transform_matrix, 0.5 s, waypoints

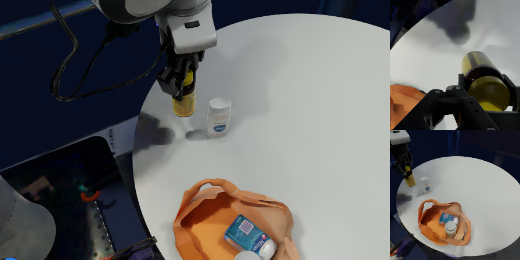R 400 88 169, -1 0 -100, 82 57 -1, 49. Camera 210 -348 727, 24 50 -83, 90 -44 0
matrix: -0.568 0.823 -0.006 0.400 0.823 0.568 -0.004 0.088 0.000 -0.007 -1.000 0.169; gripper: 0.049

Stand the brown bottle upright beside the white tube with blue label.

matrix: -0.570 0.822 -0.003 0.404 0.822 0.570 -0.005 0.105 -0.002 -0.005 -1.000 0.110; gripper: 0.008
